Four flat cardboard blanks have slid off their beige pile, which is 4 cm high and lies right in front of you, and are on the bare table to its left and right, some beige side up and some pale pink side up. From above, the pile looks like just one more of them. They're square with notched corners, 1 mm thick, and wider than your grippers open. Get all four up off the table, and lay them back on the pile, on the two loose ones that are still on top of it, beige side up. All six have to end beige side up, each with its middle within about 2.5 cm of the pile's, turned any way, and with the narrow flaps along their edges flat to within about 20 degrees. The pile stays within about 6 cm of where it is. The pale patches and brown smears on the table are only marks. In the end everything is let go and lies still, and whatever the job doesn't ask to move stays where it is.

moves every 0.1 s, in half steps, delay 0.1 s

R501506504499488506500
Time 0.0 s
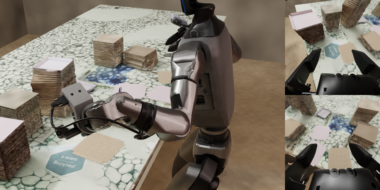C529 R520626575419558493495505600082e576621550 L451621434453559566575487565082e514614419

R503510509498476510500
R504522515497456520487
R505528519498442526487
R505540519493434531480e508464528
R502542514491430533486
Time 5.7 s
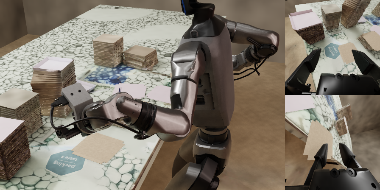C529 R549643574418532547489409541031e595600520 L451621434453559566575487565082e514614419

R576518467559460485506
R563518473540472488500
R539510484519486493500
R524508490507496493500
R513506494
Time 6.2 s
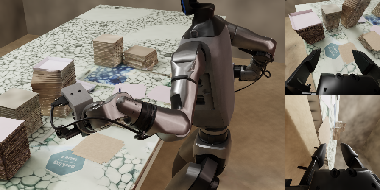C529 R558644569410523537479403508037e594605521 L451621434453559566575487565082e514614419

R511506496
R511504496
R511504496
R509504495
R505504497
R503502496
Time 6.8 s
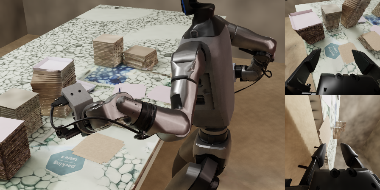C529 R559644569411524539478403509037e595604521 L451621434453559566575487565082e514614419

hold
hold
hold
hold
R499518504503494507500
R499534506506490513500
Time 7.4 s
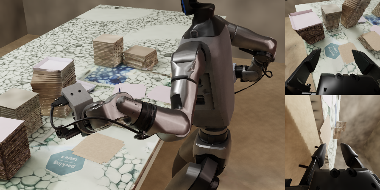C529 R559645569410522538479403508037e593607523 L451621434453559566575487565082e514614419

R490552513507486517500
R482558513507486517500
R467540515504490511500
R461522514
R464506511
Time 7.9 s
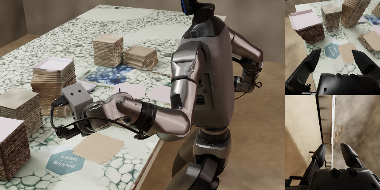C529 R554654572406512531488401502037e588617532 L451621434453559566575487565082e514614419

R464498513
R478496511499500504463
R487494508499500504463
R493496505499500504477
R495496505
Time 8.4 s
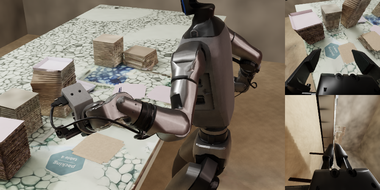C529 R550654573405511530489401502001e588618532 L451621434453559566575487565082e514614419

R495500505
R495500503
hold
hold
hold
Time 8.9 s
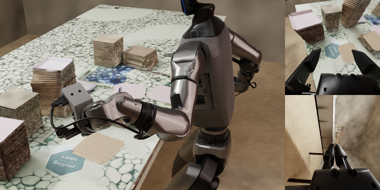C529 R549654573405511530490401502001e588618532 L451621434453559566575487565082e514614419

hold
hold
R496482501
R491462503
R464432496502490500499
R437412490503480505499
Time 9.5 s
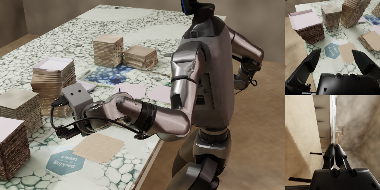C529 R548650573405515529486401504001e589615532 L451621434453559566575487565082e514614419

R404414467503456507500
R391428445501440506500
R386444424501426504500
R388454414501424504500
R390466402499420504500
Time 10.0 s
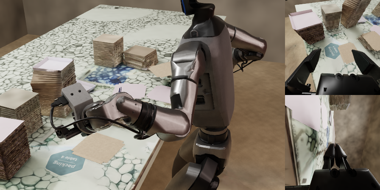C529 R524637562402514485486401495001e589611539 L451621434453559566575487565082e514614419

R393474396497420504500
R398484387498422502500
R403490380496426499500
R411494373496430499500
R415496367496432497500
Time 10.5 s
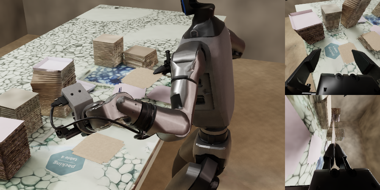C529 R499634538427514433493401487001e572618554 L451621434453559566575487565082e514614419

R426502367497436495500
R431504368495438493500
R452504391495452493500
R466502418497464495500
R487500455498482498500
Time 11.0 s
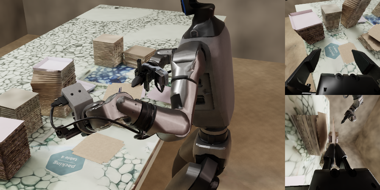C529 R484635512461516409495401485001e547625559 L451621434453559566575487565082e514614419

R491492478498492502500
R495490495
R492484497497498506500
R492482497495498507500
R492480497497498508500
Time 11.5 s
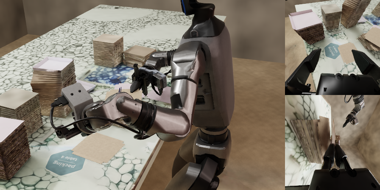C529 R483636509464517408494401485001e543626558 L451621434453559566575487565082e514614419

R494486497497500506500
R496492499
R496492499
R498494500
R498496500
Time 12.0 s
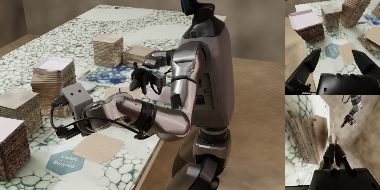C529 R483635509464515408496401486001e542626558 L451621434453559566575487565082e514614419

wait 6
R500510500504500499500
R500518500511500496500
R500526500515498494500
R502530500517498493500
R504522501515498492515
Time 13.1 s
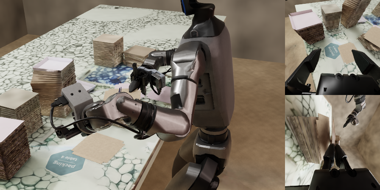C529 R483637509465521409494402480001e542626558 L451621434453559566575487565082e514614419

R504516503517500493515
R502504500511500496510
hold
hold
hold
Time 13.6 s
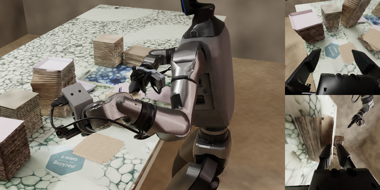C529 R483638509465528411491404473013e542625559 L451621434453559566575487565082e514614419

hold
hold
R502502500513500494500
R502504500526500488500
R512500526530500487500
R523500550526500488500
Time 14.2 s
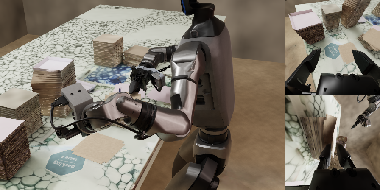C529 R483639510467542415487409460013e543622561 L451621434453559566575487565082e514614419

R531500576508516477500
R531496584489534466500
R522490568468560448500
R508486554459578439500
R498482536449588435500
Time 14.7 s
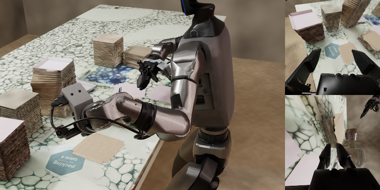C529 R489641526458548423448418477013e554613566 L451621434453559566575487565082e514614419

R495484534447590437500
R495486534442592442500
R497488534442592446500
R498490540444594459500
R503492547449594466500e557494472
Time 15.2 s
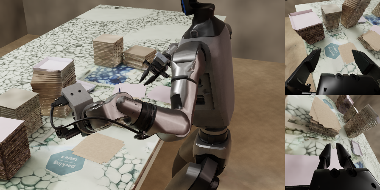C529 R492642536431543442428455553013e569607564 L451621434453559566575487565082e514614419

R508500550455592475500e559510461
R510506552460592482500
R514518551468590487500
R521528548469590489500
R524536542475586494500
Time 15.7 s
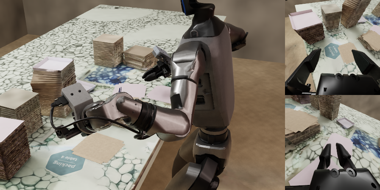C529 R497645547409540487481488597013e579611554 L451621434453559566575487565082e514614419

R528540539479582495500
R524534528488564496496
R521528519495546495500
R513516510501524496500
R509508505503510496500
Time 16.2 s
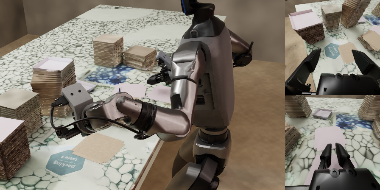C529 R502652551412542522526502597011e582619544 L451621434453559566575487565082e514614419

R508506503505502497500
R508504501
R508504501
R508504501
R504502503
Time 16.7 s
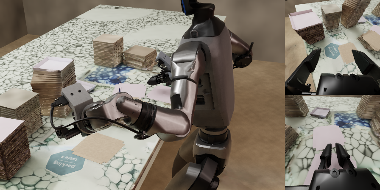C529 R503652552413543524526500596011e582620543 L451621434453559566575487565082e514614419

hold
hold
hold
R503508517498506490500
R505518531493510481500
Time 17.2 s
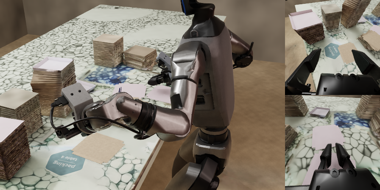C529 R503653553414544525527498596011e582620543 L451621434453559566575487565082e514614419

R505538531491510478500
R505550523493506483500
R506552515496504489500
R503546505495500495500
R511524492
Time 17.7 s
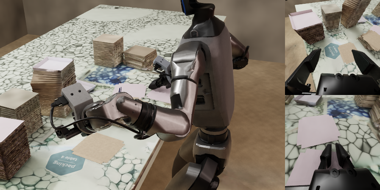C529 R503660557419552528533500595011e580621543 L451621434453559566575487565082e514614419

R529518484
R555516472499498492500
R571514462499498492500
R562514465499498492500
R547514471497498493500
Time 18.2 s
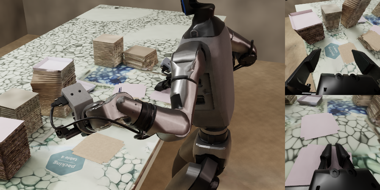C529 R512660554419550529534500594011e586616540 L451621434453559566575487565082e514614419

R527488480497498493500
R518464487497498493500
R530448488474506508500
R538438492451518529500
R550450492431526542508
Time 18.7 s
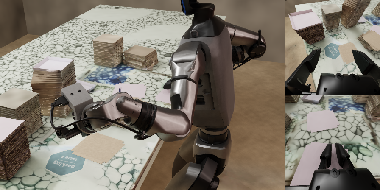C529 R522656550420554525536511593011e592606536 L451621434453559566575487565082e514614419

R547458495426528549508
R557476495422528545510
R564482494419530542506
R569490486415530539509
R576496481411532539507
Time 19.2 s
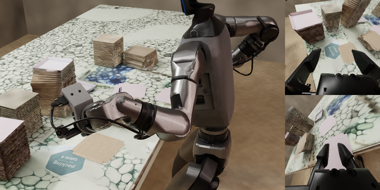C529 R533651543408537512536571561025e596592530 L451621434453559566575487565082e514614419

R577502472410528535510
R580506466410526531507
R567506470428520523506
R552506478445516516500e502514486
R532506487469510507500e503508482
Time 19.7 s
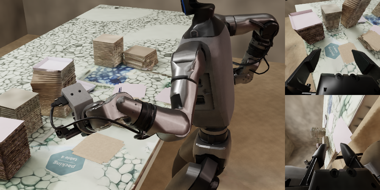C529 R545652534403521509521597508036e596591531 L451621434453559566575487565082e514614419

R519504495486506502500
R510502500
R508502501
R508502503
R508502503
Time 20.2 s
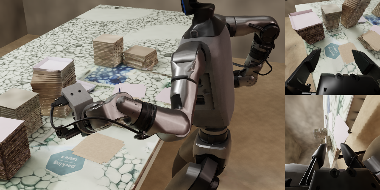C529 R546652533402520510520598502036e596592529 L451621434453559566575487565082e514614419

R506502501
R504502501
hold
hold
hold
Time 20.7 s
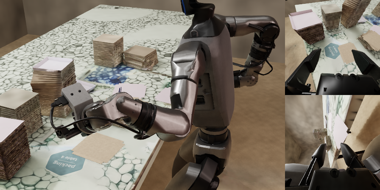C529 R547652533403520510520598501036e596594529 L451621434453559566575487565082e514614419

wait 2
R500516500499502506500
R500532500500502512500
R488550500501502518500
R482558497503502521500
R468542499502500512500e483566481
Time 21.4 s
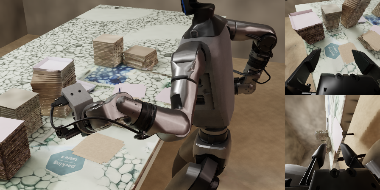C529 R543660534401507515508600501036e595602528 L451621434453559566575487565082e514614419

R458522497e489538482
R460504500
R463498502502494502500
R478498501502496502463
R488498500502496502463
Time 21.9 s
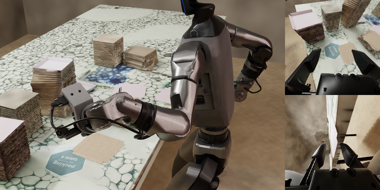C529 R537662534401508514508600500013e593609526 L451621434453559566575487565082e514614419

R492498501502498502477
R494498501
R494498501
R496500501
R496500499
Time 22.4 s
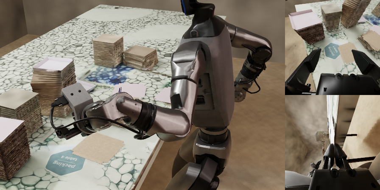C529 R537662534401507514507600500001e593609526 L451621434453559566575487565082e514614419

hold
hold
hold
hold
R496482501510498498500
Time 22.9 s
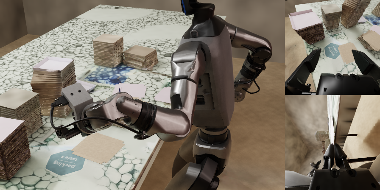C529 R536662534401506513506600501001e593608526 L451621434453559566575487565082e514614419

R491462503521498497500
R473430506553492496500
R454408509582486496500
R436406508603478500500
R426412505611470505500
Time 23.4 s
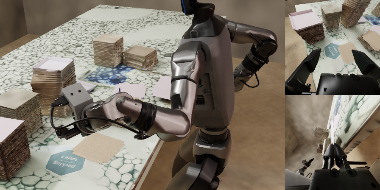C529 R531650537401508509511591540000e595603523 L451621434453559566575487565082e514614419

R427436501612468507500
R431452499612468507500e490538488
R435474500614472510500e482558485
R441486501616474508500
R447496500618476508500
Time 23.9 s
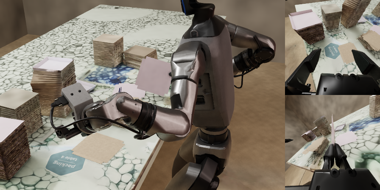C529 R514640541401503489490522597000e592610521 L451621434453559566575487565082e514614419

R451498503616478508500
R453500503616480512500
R453498501615478514500
R454500497613474518500
R453500491610468519500e451556527
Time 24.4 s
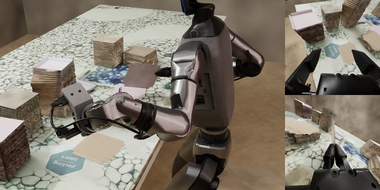C529 R503636543403507478478447582000e585622525 L451621434453559566575487565082e514614419

R455502477600458524500e445552542
R455502465589450526500
R458504445575440528500
R458504435562434528500
R461504423548428528500
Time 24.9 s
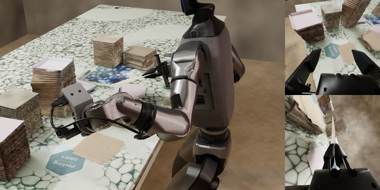C529 R491634533415512448475405520000e570631536 L451621434453559566575487565082e514614419

R465506416538424526500
R471506413527424524500
R473506411519424521500
R483506427512438516500
R489506444507452509500
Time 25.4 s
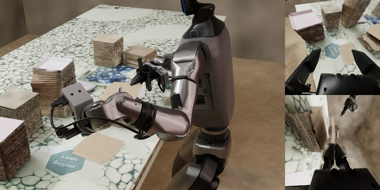C529 R482634514452514414492401488000e549634547 L451621434453559566575487565082e514614419

R497502467501474504500e459488516
R498496486501488504500e483488516
R499492496
R495482495497498506500
R494482499497498506500
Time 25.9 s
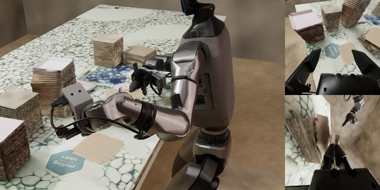C529 R483636509462516409494401485001e542633549 L451621434453559566575487565082e514614419

R492482501497498506500
R494484501
R496490501
R498494502
R498496502
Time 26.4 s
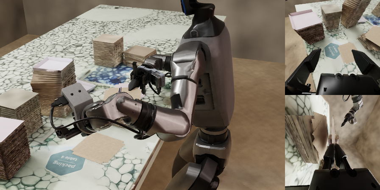C529 R482634509462515409496401486001e541632549 L451621434453559566575487565082e514614419

hold
hold
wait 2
R500510500507500497500
R500518500511500496500
R500526498515500492500
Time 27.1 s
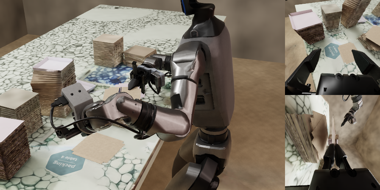C529 R482636509463518409494402483001e541632550 L451621434453559566575487565082e514614419

R500526498517500493500e505490517
R500518498517500493515e506486523
R501510496517500495515
R501504494511500496510
R501498496
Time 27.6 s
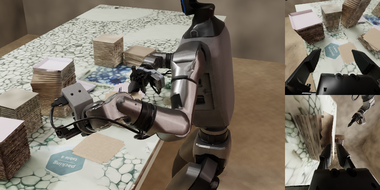C529 R482638509464529412490404472013e542630553 L451621434453559566575487565082e514614419

hold
hold
hold
hold
R500502500513500496500 L499510520495492495493
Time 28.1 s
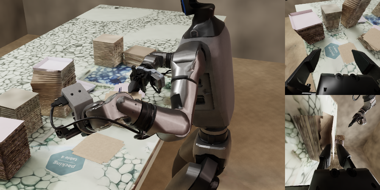C529 R482638509464530412490405472013e542629554 L451621434453559566575487565082e513615419

R500504500524500490500 L496520538489482492493
R510500524528500488500 L497540570484470485481
R521500546526500488500 L495552586481462481484
R525500573510512477500 L503562587483462481477
R523496585491526466500 L511568575484466483484
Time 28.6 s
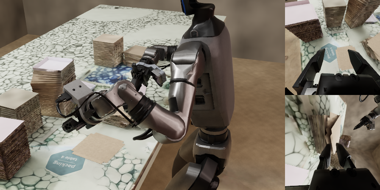C529 R485640518467550420478413456013e546623560 L449630450446569548557487581050e512622425

R508494580472550445500 L519570560489474490477
R493492570460568431500 L520564554492480497484
R482492554451578424500 L517556547497486506477e537540534
R479492545447582423500 L517552547501492508484e550534528
R473494542445584427500 L510536540504498513486
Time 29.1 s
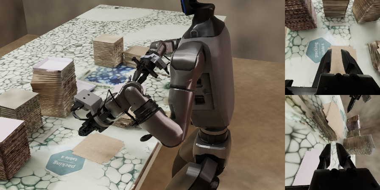C529 R483641533454548425429430499013e554615565 L453644457441572537544491589017e514630434

R473496544444586431500 L503526531506502515493
R470498552446590443500 L497508520502504510500
R466500560451592450500e522508489 L498502512501504506500
R464510559457592463500e517526482 L497500506
R464516559462594472500 L499500506
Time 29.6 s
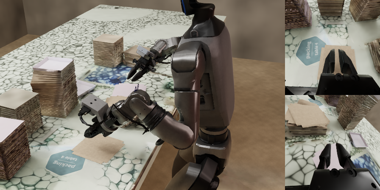C529 R479644544430544444431478569013e559615564 L453647461437567539546491589010e520633435

R469526556471590479500 L499500506
R472528550476586484500 L501500504
R477524541485568490496 L501500504
R485518532493552493500
R492510523501528496500 Le502494490
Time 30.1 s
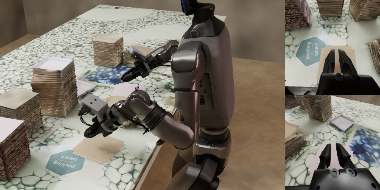C529 R476650551413546481479500598011e558624558 L453647461437567539546492588010e520633435

R498504514502512498500 Le502494490
R500500512504504501500 L501500506
R500498512
R498498512
R500498512
